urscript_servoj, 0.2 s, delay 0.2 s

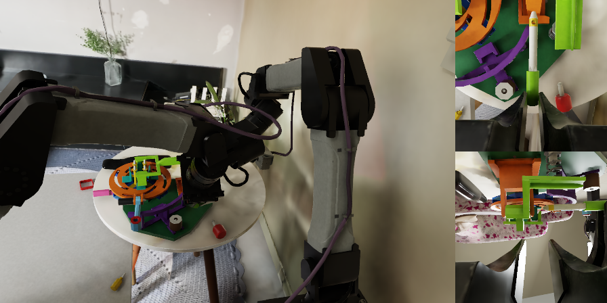R joints 2 116 89 -69 -40 86, 355 -159 127, -10 64 -76, -99 -10 5, 27. L joints -69 129 110 -56 -37 -66, 243 -113 87, 64 2 -77, 3 -100 0, 13. Camera -269 -20 560, 80 -24 -55, -21 -97 11
servoj([0.0422, 2.0207, 1.5545, -1.1997, -0.6943, 1.4945]) # right
rq_move(176) # right
servoj([-1.2100, 2.2434, 1.9165, -0.9833, -0.6542, -1.1515]) # left
rq_move(215) # left

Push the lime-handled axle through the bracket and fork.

servoj([0.0463, 2.0384, 1.5169, -1.1000, -0.6791, 1.5579]) # right
rq_move(175) # right
rq_move(255) # left
